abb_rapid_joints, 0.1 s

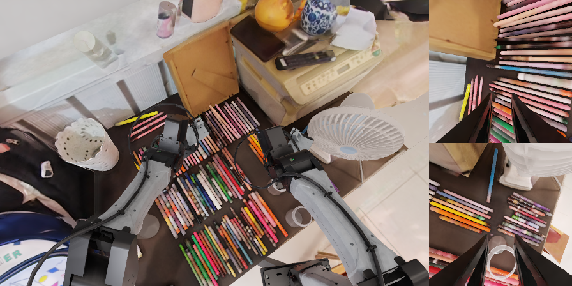R joints 11 88 64 -54 28 47, 314 -251 119, 27 -43 -86, -65 -74 17, 39. L joints -22 112 75 -15 -7 44, 474 61 81, 63 -12 -77, -71 -48 -51, 30. Camera 144 -2 793, 38 -5 -93, -14 -99 0
T_ROB_R: MoveAbsJ [11.0,88.0,63.6,-53.7,28.5,46.6], vmax, fine, tool0;
T_ROB_R: g_MoveTo 39.2;
T_ROB_L: MoveAbsJ [-21.8,111.6,75.4,-14.5,-7.2,43.9], vmax, fine, tool0;
T_ROB_L: g_MoveTo 30.5;

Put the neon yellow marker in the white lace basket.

T_ROB_R: MoveAbsJ [12.7,92.8,64.0,-46.7,34.6,46.7], vmax, fine, tool0;
T_ROB_R: g_MoveTo 37.1;
T_ROB_L: MoveAbsJ [-17.8,116.3,82.9,-20.6,-8.6,49.4], vmax, fine, tool0;
T_ROB_L: g_MoveTo 29.8;
